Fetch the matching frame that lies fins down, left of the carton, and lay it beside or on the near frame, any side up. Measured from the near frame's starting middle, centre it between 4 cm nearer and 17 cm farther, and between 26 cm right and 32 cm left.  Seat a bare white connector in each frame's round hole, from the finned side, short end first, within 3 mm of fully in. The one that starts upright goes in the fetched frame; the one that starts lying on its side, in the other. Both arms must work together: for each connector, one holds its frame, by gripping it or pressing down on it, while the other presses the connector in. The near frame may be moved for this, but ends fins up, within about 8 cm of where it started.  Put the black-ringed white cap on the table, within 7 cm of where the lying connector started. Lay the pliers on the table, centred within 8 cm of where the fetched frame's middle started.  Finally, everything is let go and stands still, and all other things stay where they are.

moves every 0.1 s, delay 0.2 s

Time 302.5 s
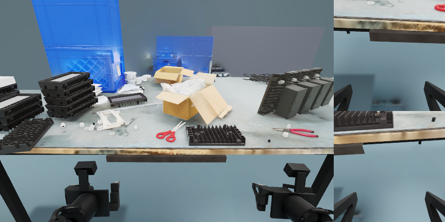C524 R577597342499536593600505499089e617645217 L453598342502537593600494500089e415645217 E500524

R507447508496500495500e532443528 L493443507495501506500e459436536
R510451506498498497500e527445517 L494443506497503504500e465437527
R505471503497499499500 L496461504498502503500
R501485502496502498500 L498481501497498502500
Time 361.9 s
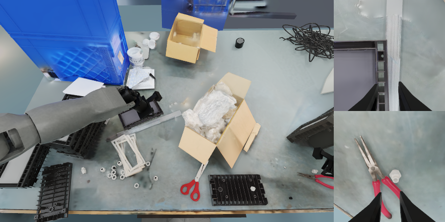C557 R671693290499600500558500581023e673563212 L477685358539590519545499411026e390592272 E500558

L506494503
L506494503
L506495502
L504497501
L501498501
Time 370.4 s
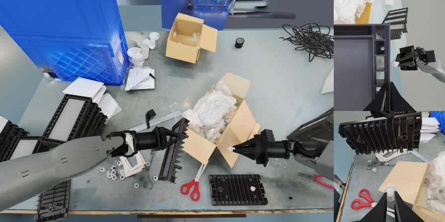C557 R556645300404524511512504599010e667581219 L511637305594523525527405487005e371597234 E500558

R469497499504498513491 L513491483494496489496
R475496502504499510491 L511491486495497490496
R480497502503499508491 L508490491497498492496
R489498501501500505491 L505492494499499495496
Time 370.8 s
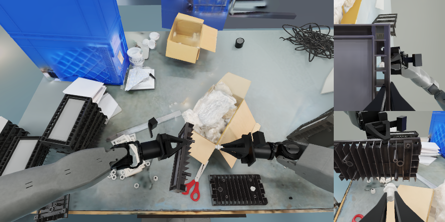C557 R544644300401506509509501600010e663591221 L515635299594512530515401495005e372601230 E500558

R491499501 L505491494499499495496e504509490
R491499500501500501491 L505490494499498494496e505510488
R490498501 L507492491498498494496
R491498501501499501491 L507495489497499495496
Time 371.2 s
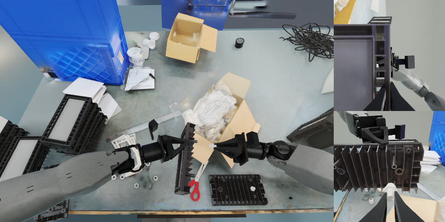C557 R540644300400501510510500600010e660596223 L516632300594507534509400496005e373603228 E500558

R492498501 L505493494498500495496
R493499501 L504491496499499495496
R493499501 L504490497500499495496e504508491
R493498501 L504490496499499495496e505509490
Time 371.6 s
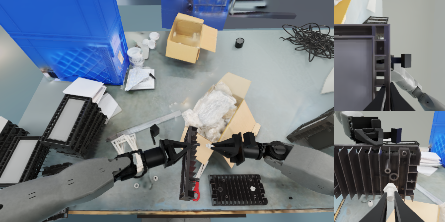C557 R537644300400500509509500600010e659598223 L518633296594505534505400500005e374606225 E500558

R495498501 L504494494499500497496
R498498501 L503496495
R499498502 L502495498
R500498501 L501494500
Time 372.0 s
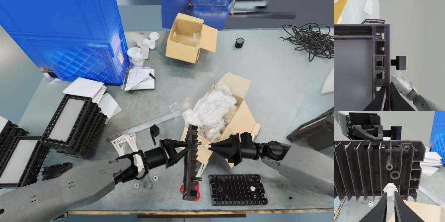C557 R535645300400500509509500600010e658599224 L518632295593503536502400502005e375608223 E500558

R500498501 L501494500
L501494500
L501496500
L501497500
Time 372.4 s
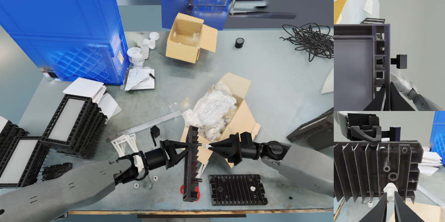C557 R535644300400500509509500600010e658599224 L518631295593502536502400501005e375608223 E500558

L501498500
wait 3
R495501502
R492503504
R491502503499501500491
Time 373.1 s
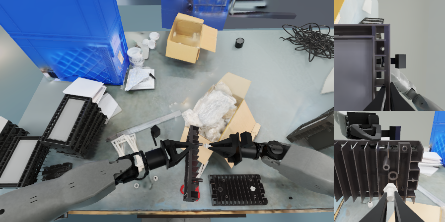C557 R535644300400501509509500600010e658600224 L519631295593501536501400501005e375608223 E500558

R493502502
R494501501
R493501501
R493500501
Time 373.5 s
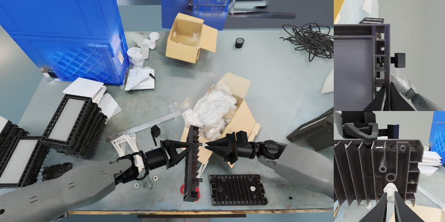C557 R532645301400501510510500600010e657602225 L519631295593501536501400501005e375608223 E500558

R494500501
R494500501
R496500501
R498500500
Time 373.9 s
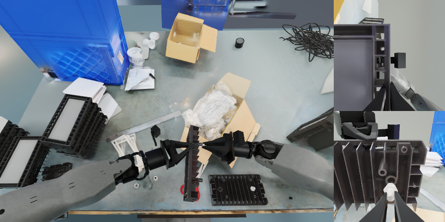C557 R530645301400501510510500600010e656603225 L519631295593501536501400501005e375608223 E500558

hold
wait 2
R497500500500500499491
R494500500
R492499501501500499491
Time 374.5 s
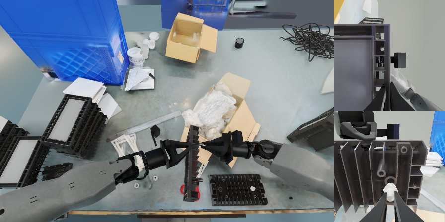C557 R529646302400501510510500600010e655604226 L519631295593501536501400501005e375608223 E500558

R494499501
R494498501
R494498500
R492498500
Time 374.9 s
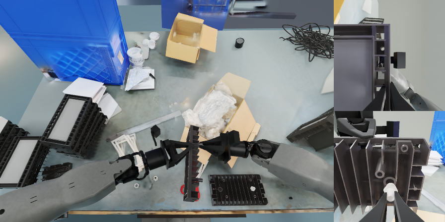C557 R527646302401502510510500599010e654605227 L519631295593501536501400501005e375608223 E500558

R491499501
R491500501
R492499501
R492499500
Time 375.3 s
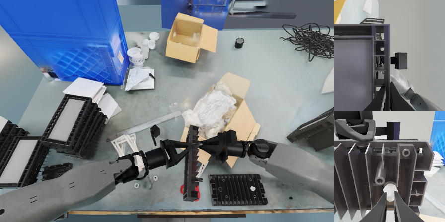C557 R524646302400502510510499600010e653606227 L519631295593502536502400501005e375608223 E500558

R491499500 L501498498
R500500500 L501498498
R500500500 L502497497
L502497497
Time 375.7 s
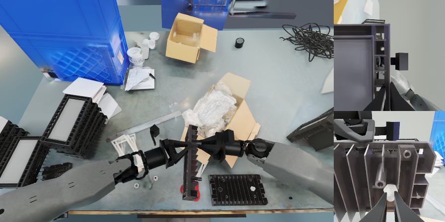C557 R523646303401502510510499599010e652607228 L518631296593502537502400500005e375608223 E500558

L502498498
L501498498
R501499499500500500515 L501498498
R502499499500500500515 L501498499
R504499499500500500513 L501498499
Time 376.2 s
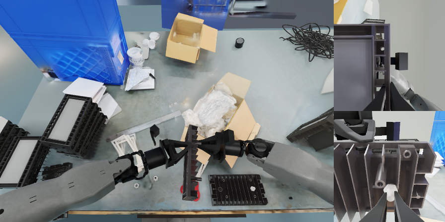C557 R523646303401502510510499600011e652607228 L518631296593502536502400500005e375608223 E500558

R505500499 L498501503
R515500498 L494501503e500502492
R525500497 L490501504e498500489
R533502496500500498500 L490506500503504500496
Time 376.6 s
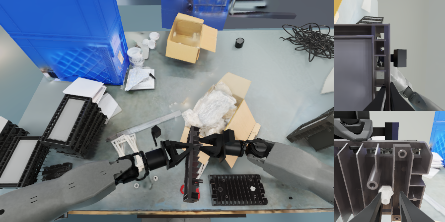C557 R524645303400501510510499600023e653606227 L519630295594501534501400500005e375608222 E500558

R535502497499501497500 L492512496506511500496
R534502497499500495540 L490514500507512501496
R533502497499500494540 L489514504507511501496
R532503498499500493533 L488512503508511501496
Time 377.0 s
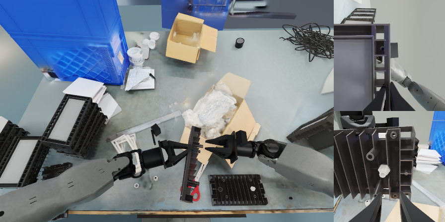C557 R536647301401505509509499600037e658599224 L517630292597495522496400493005e375608222 E500558

R531503496498500493513 L488511500508512501496
R531504496498499494500 L488511499508512501496
R531504496498499494500e510482489 L487512499508512502496e503501506
R531506497499500494500 L486512499507512502496e502500506
